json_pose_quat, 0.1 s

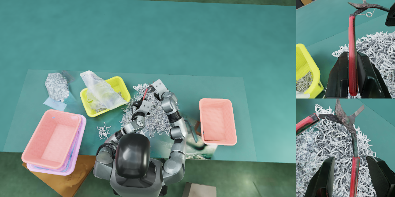R 425 -72 130, 53 33 -78, 62 -78 9, 39. L 381 11 119, 95 -7 -31, -18 -92 -35, 9. Camera -4 -31 1113, 37 2 -93, 7 -100 1
{"right": {"position": [0.425, -0.072, 0.130], "rotation": [0.067, -0.886, -0.325, -0.324], "gripper": 0.039}, "left": {"position": [0.381, 0.011, 0.119], "rotation": [0.088, -0.790, 0.178, -0.580], "gripper": 0.009}}

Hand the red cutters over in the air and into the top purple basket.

{"right": {"position": [0.397, -0.087, 0.147], "rotation": [0.093, -0.874, -0.343, -0.332], "gripper": 0.040}, "left": {"position": [0.377, 0.023, 0.124], "rotation": [0.086, -0.789, 0.166, -0.586], "gripper": 0.000}}
